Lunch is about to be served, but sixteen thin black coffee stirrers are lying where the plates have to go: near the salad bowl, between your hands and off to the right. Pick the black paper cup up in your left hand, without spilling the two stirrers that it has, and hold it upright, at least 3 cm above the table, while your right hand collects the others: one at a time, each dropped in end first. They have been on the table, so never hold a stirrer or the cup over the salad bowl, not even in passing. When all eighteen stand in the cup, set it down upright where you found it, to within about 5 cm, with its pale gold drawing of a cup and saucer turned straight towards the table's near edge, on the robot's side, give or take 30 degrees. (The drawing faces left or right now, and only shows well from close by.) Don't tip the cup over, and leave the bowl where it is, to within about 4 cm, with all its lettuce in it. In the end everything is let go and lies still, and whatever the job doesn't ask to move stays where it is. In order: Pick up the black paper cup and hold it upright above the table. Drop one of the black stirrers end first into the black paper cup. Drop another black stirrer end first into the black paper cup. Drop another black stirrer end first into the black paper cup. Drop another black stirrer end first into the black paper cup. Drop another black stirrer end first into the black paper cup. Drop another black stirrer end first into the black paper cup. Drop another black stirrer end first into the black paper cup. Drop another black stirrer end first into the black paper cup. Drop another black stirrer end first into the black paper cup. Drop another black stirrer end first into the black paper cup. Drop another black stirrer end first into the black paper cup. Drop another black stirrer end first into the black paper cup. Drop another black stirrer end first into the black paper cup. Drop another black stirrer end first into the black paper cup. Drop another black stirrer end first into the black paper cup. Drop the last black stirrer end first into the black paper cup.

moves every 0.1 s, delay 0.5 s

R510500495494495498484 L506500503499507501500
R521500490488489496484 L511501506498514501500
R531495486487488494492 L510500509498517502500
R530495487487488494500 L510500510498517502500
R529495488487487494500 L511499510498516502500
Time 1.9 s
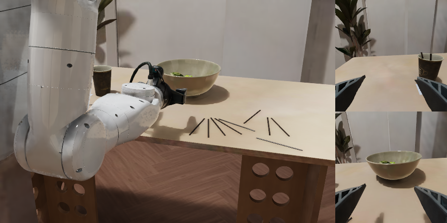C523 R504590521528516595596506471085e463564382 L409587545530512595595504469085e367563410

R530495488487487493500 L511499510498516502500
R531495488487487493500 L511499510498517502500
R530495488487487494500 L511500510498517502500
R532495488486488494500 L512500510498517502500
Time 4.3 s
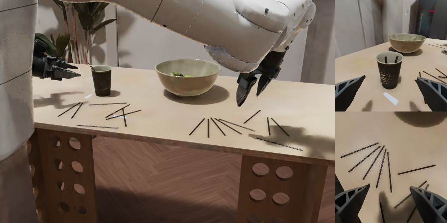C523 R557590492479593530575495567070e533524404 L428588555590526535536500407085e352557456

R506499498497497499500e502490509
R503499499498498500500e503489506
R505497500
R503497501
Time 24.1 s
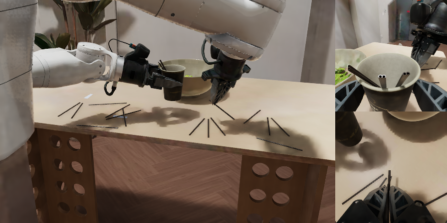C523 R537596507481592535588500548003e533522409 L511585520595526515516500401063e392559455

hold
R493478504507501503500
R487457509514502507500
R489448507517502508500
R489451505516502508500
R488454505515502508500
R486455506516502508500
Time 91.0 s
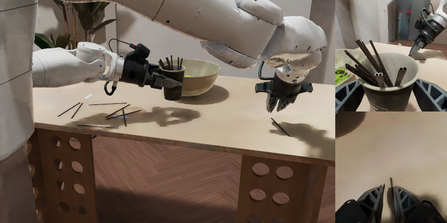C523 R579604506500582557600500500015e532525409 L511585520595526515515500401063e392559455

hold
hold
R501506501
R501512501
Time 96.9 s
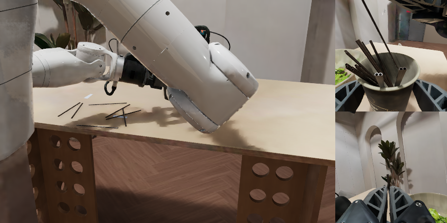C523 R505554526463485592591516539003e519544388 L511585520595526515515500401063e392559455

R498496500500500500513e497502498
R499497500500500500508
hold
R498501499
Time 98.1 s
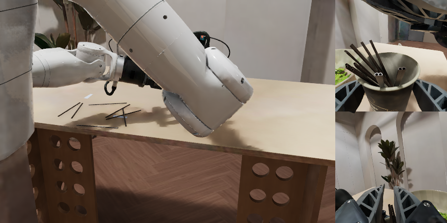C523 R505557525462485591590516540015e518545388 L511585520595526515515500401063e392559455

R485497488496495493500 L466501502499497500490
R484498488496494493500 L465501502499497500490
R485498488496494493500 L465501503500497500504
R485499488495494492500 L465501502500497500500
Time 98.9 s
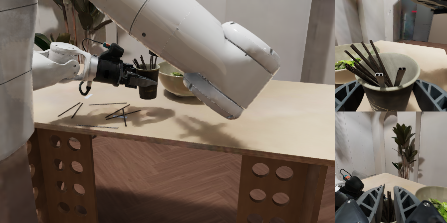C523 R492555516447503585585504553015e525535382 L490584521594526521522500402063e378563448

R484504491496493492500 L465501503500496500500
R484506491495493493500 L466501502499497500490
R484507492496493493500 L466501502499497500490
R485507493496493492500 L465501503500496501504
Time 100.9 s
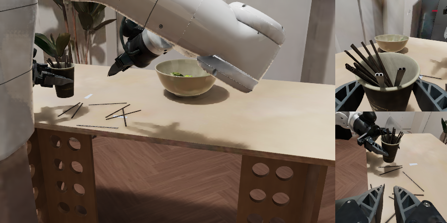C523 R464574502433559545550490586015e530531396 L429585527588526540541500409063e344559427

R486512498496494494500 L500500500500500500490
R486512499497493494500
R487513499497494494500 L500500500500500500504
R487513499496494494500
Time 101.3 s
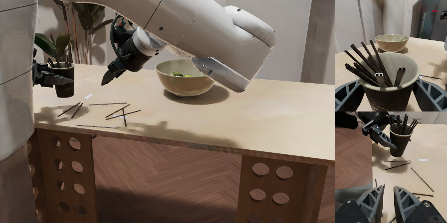C523 R459580501436568536542491590015e528533403 L429585527588526540541500409063e344559427

R487514498496494494500 L500500500500500500490
R487513498497494494500
R488514498497494495500
R488514498497495495500 L500500500500500500504
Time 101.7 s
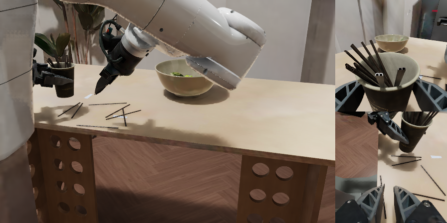C523 R454586500440576527533493594015e526535410 L429585527588526540541500409063e344559427

R489515498497495495500
R489516498497495495500 L500500500500500500490
R492515499497496496500
R493512499498497497500 L500500500500500500504
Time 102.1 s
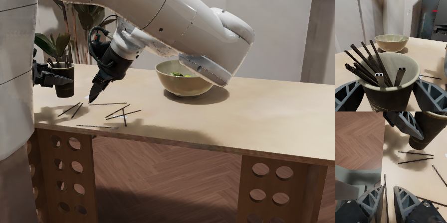C523 R450592499445582518525496597015e523536418 L429585527588526540541500409063e344559427

R495510499499498497500
R497506499 L500500500500500500490
R498506499
R499507499
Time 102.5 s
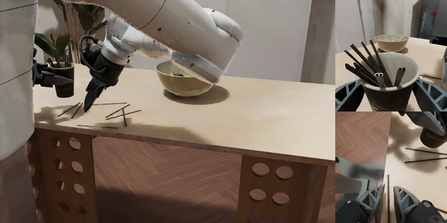C523 R446599498450586511518498598015e520537424 L429585527588526540541500409063e344559427

R498509499499499500500 L500500500500500500504
R498509499
R499508499499499499500 L500500500500500500490
R499505499
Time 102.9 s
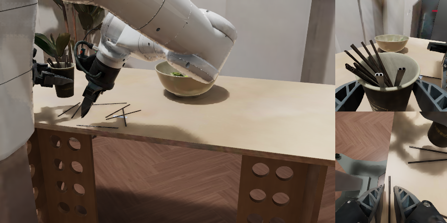C523 R445602498453588509516499599015e518537427 L429585527588526540541500409063e344559427

R499502499
L500500500500500500504
hold
L500500500500500500490
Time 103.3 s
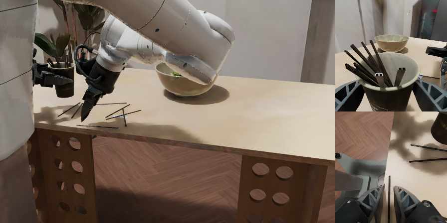C523 R444605498453588507516500599015e517538427 L429585527588526540541500409063e344559427

R501507499
R501513499500501500500 L500500500500500500504
R501514499
R499511498 L500500500500500500490
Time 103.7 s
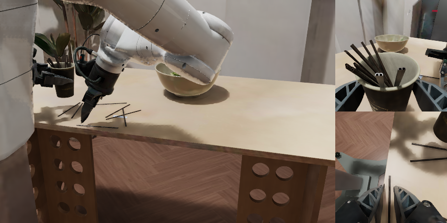C523 R444606498453588507515500599015e517538427 L429585527588526540541500409063e344559427

R499506500500500500489
R500504499500501500489 L500500500500500500504
R502504499
R502504498 L500500500500500500490
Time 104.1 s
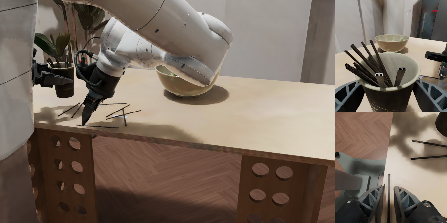C523 R444609498454588508516500599015e517539427 L429585527588526540541500409063e344559427

R502504498
R502504498 L500500500500500500504
R502494498
R502484498 L500500500500500500490
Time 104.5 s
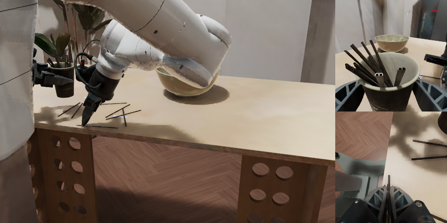C523 R444610498453588508516500599003e516540427 L429585527588526540541500409063e344559427

R496466509501500508500
R492455521503500516500 L500500500500500500504
R498472517503501510500
R502492506 L500500500500500500490
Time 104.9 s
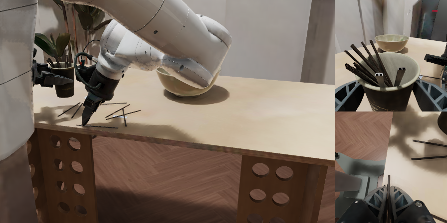C523 R444610498453588508516500599003e516539427 L429585527588526540541500409063e344559427

R501500500
L500500500500500500504
hold
R500484502503504506500 L500500500500500500490
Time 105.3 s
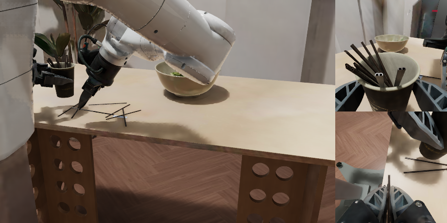C523 R441597501443581509516500599003e517538427 L429585527588526540541500409063e344559427

R498467505507508513500
R498461505509510515500 L500500500500500500504
R498464502508510515500
R497464501508509515500 L500500500500500500490
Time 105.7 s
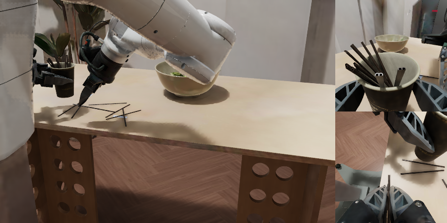C523 R442596502442581510516500599003e518538426 L429585527588526540541500409063e344559427

R498464501508509515500
R497464502508509515500 L500500500500500500504
R497465503508510515500
R495466504508510516500 L500500500500500500490
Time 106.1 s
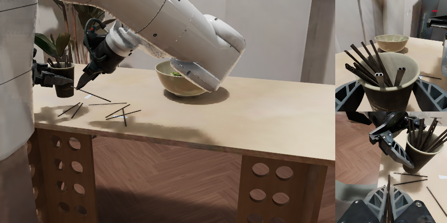C523 R440583505431568525528493596003e521539418 L429585527588526540541500409063e344559427

R493468505508509516500
R491470507507509515500 L500500500500500500504
R489470510508509516500e479521487
R486472513508509516500e473524491 L500500500500500500490
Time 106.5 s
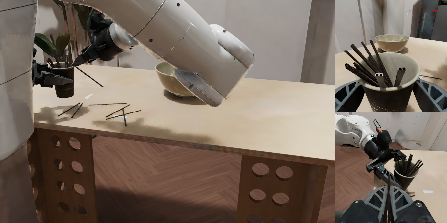C523 R439566507422547542542489590003e521542407 L429585527588526540541500409063e344559427

R484476516508509517500
R481479520508509516500 L500500500500500500504
R479485524507509515500
R476489524508508516500 L500500500500500500490
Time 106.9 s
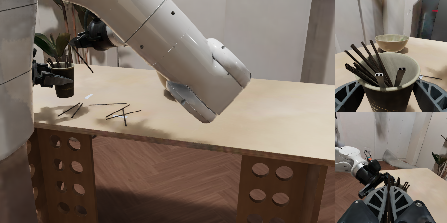C523 R437552511422524558557489582003e517546400 L429585527588526540541500409063e344559427

R476493525508508516500
R482512518505506512500 L500500500500500500504
R489526510503504508500
R497533503500502503500 L500500500500500500490
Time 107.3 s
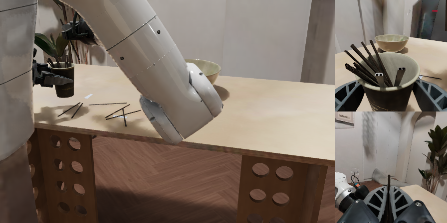C523 R431542519428499569569492572003e506555398 L429585527588526540541500409063e344559427

R499529499
R500522498 L500500500500500500504
R499515498
R499511498 L500500500500500500490
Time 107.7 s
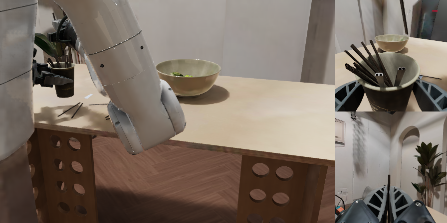C523 R424542527437478575577498564003e493562402 L429585527588526540541500409063e344559427

R500510498
R500511498 L500500500500500500504
R499509498
R499508498 L500500500500500500490
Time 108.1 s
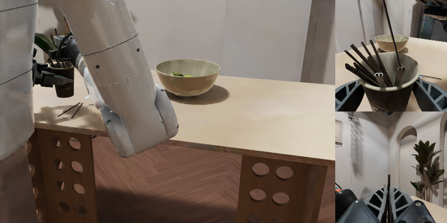C523 R424553527439478576578499563003e490563401 L429585527588526540541500409063e344559427

R499507498
R498501499500499501513 L500500500500500500504
R498495499500499501513
R498495499500500500508 L500500500500500500490
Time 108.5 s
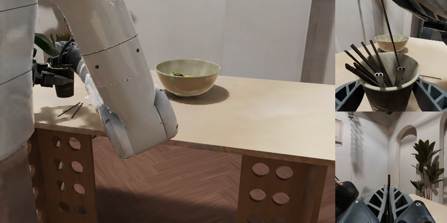C523 R425556527439478576578500563003e490563400 L429585527588526540541500409063e344559427

R499497500
L500500500500500500504
hold
L500500500500500500490
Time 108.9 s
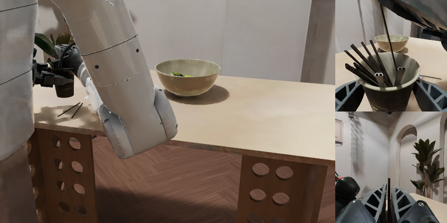C523 R425558526438478576578500563011e490563400 L429585527588526540541500409063e344559427

R510498502493504500500
R519495504486508499500 L500500500500500500504
R522493503485510499500
R521496502486510499500 L500500500500500500490
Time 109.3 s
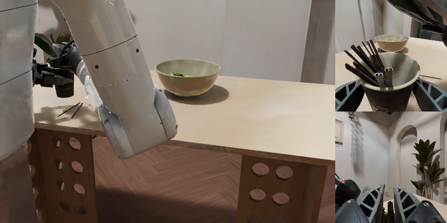C523 R424557526438478576578500563015e490563399 L429585527588526540541500409063e344559427

R519502502485509499500
R518506503485509499500 L500500500500500500504
R517508503485510499500
R515509503485510500500 L500500500500500500490
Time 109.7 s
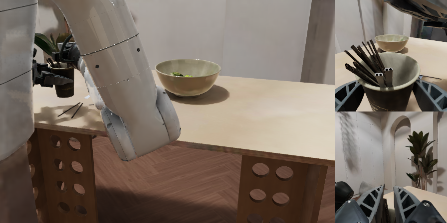C523 R429557528445489583582507556015e491562397 L429585527588526540541500409063e344559427

R514510503485509500500
R514512503485509500500 L500500500500500500504
R514511504486510500500
R514511505486510500500 L500500500500500500490
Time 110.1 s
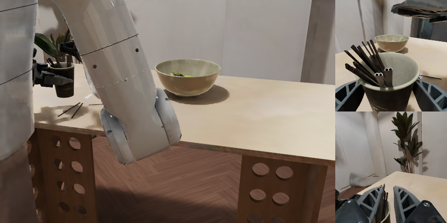C523 R438560529457511590590516541015e491563394 L429585527588526540541500409063e344559427

R513512505486510500500
R513513505485510500500 L500500500500500500504
R512514505485510500500
R512513506486510500500e488498527 L500500500500500500490
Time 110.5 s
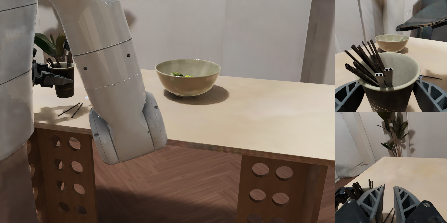C523 R444567530470533589595522523015e485564396 L429585527588526540541500409063e344559427

R511514506485510501500e511495531
R514515506485509498500 L500500500500500500504
R517514507485509497500
R513514506485509499500e502491533 L500500500500500500490
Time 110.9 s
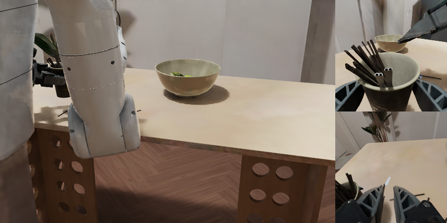C523 R451574530484554583597523503015e475566403 L429585527588526540541500409063e344559427

R513514506486509499500
R513515506486509498500 L500500500500500500504
R511517506485509499500e491487532
R512518506484510500500e497484534 L500500500500500500490
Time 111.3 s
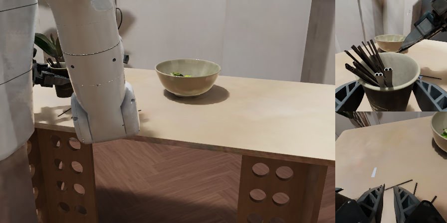C523 R457583531496572569596521483015e474564414 L429585527588526540541500409063e344559427

R514518506486509499500
R510516506488507499500 L500500500500500500504
R500517504492507501500
R499508503496504501500 L500500500500500500490
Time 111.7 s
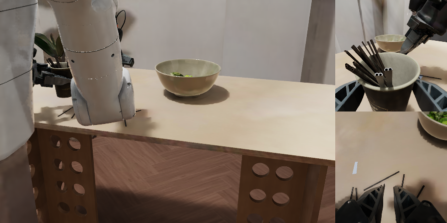C523 R463591532506586551593513466015e471560426 L429585527588526540541500409063e344559427

R498501502
R499499501 L500500500500500500504
hold
L500500500500500500490
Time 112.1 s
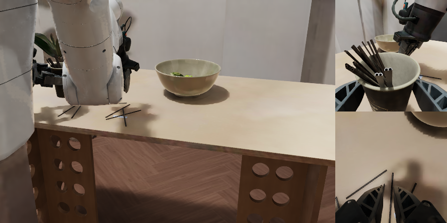C523 R469599533514593533588504453015e466556435 L429585527588526540541500409063e344559427

hold
R500506501503501497500 L500500500500500500504
R502513501506502494500
R503520498506501493500 L500500500500500500490
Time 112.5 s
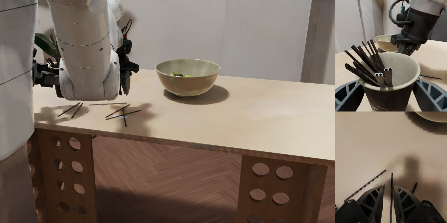C523 R469600534514594531587503451015e464554437 L429585527588526540541500409063e344559427

R505521497506502492500
R504517497503501495500 L500500500500500500504
R501515496e512502496
R502511498e511500499 L500500500500500500490
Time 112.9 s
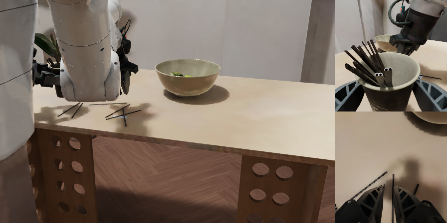C523 R469601535516592534587503450015e465555436 L429585527588526540541500409063e344559427

R503508500
R502504500500500499490 L500500500500500500504
R501503499500500499490
R502503498 L500500500500500500490
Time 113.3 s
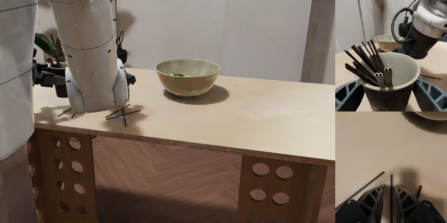C523 R469608534523589540586501449015e468558432 L429585527588526540541500409063e344559427

R502503498
R502503498 L500500500500500500504
R501503498
R501493498 L500500500500500500490
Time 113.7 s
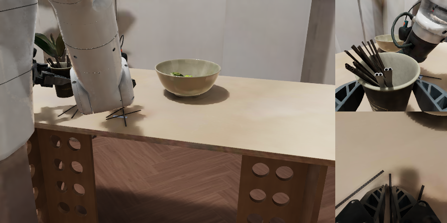C523 R469610534524588540586500449006e471558432 L429585527588526540541500409063e344559427

R501482498
R500464502507500497500 L500500500500500500504
R498453504515500493500
R498472501510500495500 L500500500500500500490
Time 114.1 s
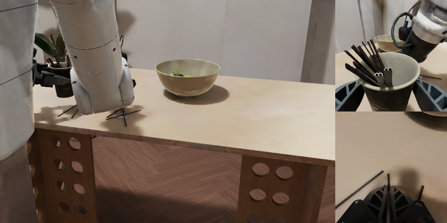C523 R470610535524588540586500449003e471558432 L429585527588526540541500409063e344559427

R498493498503499499500
L500500500500500500504
hold
L500500500500500500490
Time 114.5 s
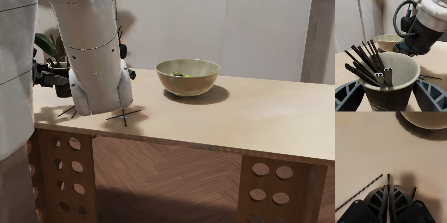C523 R470600534528585545586499448003e470558431 L429585527588526540541500409063e344559427

hold
R494485501507495500500 L500500500500500500504
R490470501513491500500
R490465498515489500500 L500500500500500500490
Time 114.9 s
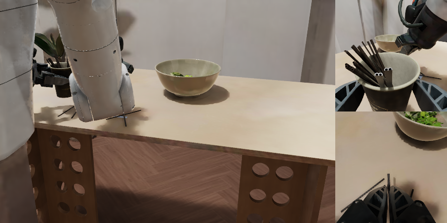C523 R470596534530581550586500448003e471560428 L429585527588526540541500409063e344559427

R490466497515489500500
R491466497515489500500 L500500500500500500504
R490466498515489500500
R491466498516489500500 L500500500500500500490
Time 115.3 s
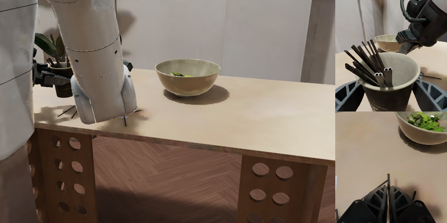C523 R468592535527578557588504453003e473560426 L429585527588526540541500409063e344559427

R490467497515489500500
R490468497515489500500 L500500500500500500504
R488468498515489500500
R487471497515489499500 L500500500500500500490
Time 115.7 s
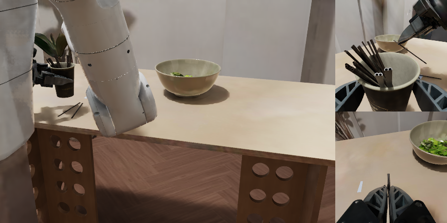C523 R463577535515563576594514470003e483562417 L429585527588526540541500409063e344559427

R485471497515489500500
R483474496515489500500 L500500500500500500504
R481475497515490500500
R478479496515489500500 L500500500500500500490
